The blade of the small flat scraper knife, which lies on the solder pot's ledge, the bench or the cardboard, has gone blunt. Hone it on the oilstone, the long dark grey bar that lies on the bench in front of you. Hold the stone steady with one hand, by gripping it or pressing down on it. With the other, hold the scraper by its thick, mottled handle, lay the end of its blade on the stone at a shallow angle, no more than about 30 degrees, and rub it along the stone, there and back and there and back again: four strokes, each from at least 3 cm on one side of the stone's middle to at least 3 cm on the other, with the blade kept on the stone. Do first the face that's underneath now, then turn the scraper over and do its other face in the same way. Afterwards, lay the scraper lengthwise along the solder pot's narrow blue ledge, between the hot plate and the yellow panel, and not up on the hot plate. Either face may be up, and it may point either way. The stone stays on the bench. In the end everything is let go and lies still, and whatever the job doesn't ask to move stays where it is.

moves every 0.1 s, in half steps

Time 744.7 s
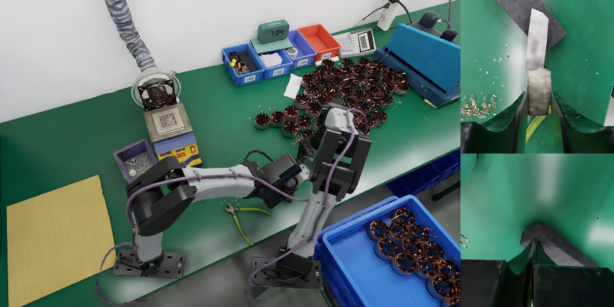C557 R574707377490599507543511410000 L547701338547584526547501412023

R506542482486500496500 L497502524496494502490
R506542482486500496500 L507504551497490501490
R506542482486500496500 L520504568497488498490
R506542482486500496500 L524504584498486496490
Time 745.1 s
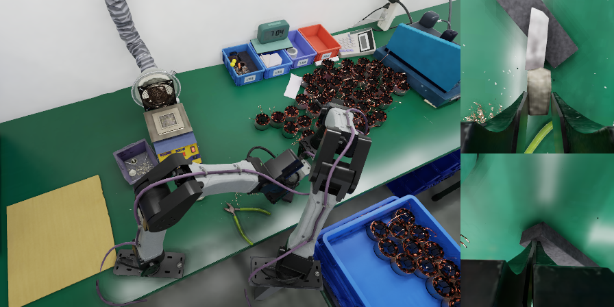C557 R574707377490599507543511410000 L549702344547584528550501414023

R506542482486500496500 L527504588499486497490
R506542482486500496500 L519502562498490499490
R506542482486500496500 L517502557499492497490
R506542482486500496500 L516502559499492497490
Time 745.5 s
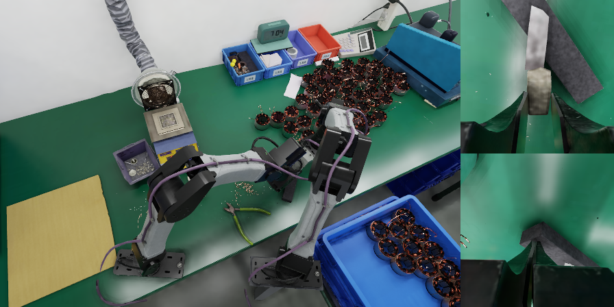C557 R574707377490599507543511410000 L554704354546583532555501416023

R506542482486500496500 L515502558499492497490
R506542482486500496500 L511504553498492499490
R506542482486500496500 L498484511499500497490
R506542482486500496500 L493466477499506497490
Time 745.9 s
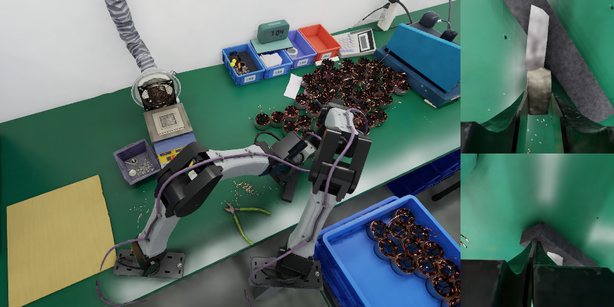C557 R574707377490599507543511410000 L556704360546582534557501418023

R506542482486500496500 L480468448498510499490
R506542482486500496500 L466470431497510501490
R506542482486500496500 L463470417496514502490
R506542482486500496500 L465472414496516502490
